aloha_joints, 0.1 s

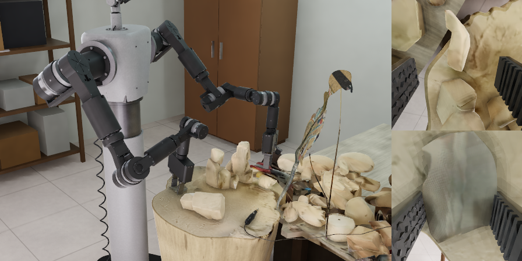R joints -56 81 30 -97 43 109 18, 297 -110 51, -15 1 -99, 75 -65 -12, 47. L joints -131 -95 138 -67 -34 92 -47, 609 149 94, -1 -17 -98, 1 -98 17, 59. Camera 948 -1675 914, -32 88 -34, 94 34 0
[-2.282, -1.654, 2.403, -1.165, -0.594, 1.600, -0.819, 0.73, -0.973, 1.422, 0.526, -1.691, 0.755, 1.897, 0.309, 0.59]

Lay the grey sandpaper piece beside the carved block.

[-2.282, -1.653, 2.405, -1.165, -0.595, 1.599, -0.820, 0.72, -0.973, 1.422, 0.526, -1.691, 0.755, 1.897, 0.309, 0.11]
